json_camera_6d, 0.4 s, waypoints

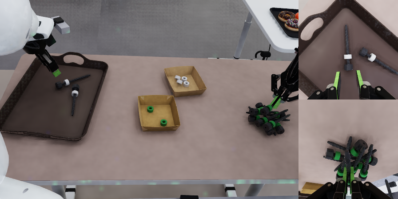R 425 15 985, -46 82 34, 59 57 -57, 8. L -325 -101 989, 19 55 81, 65 55 -53, 35. Camera 709, 8 -73 -67
{"right": {"position": [0.425, 0.015, 0.985], "rotation": [0.660, 0.062, 0.749, 0.591, 0.573, -0.568], "gripper": 0.008}, "left": {"position": [-0.325, -0.101, 0.989], "rotation": [0.739, -0.624, 0.253, 0.646, 0.552, -0.528], "gripper": 0.035}}

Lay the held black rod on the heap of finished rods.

{"right": {"position": [0.424, 0.022, 0.992], "rotation": [0.659, 0.061, 0.750, 0.593, 0.572, -0.567], "gripper": 0.000}, "left": {"position": [-0.326, -0.101, 0.989], "rotation": [0.739, -0.624, 0.253, 0.646, 0.552, -0.528], "gripper": 0.035}}
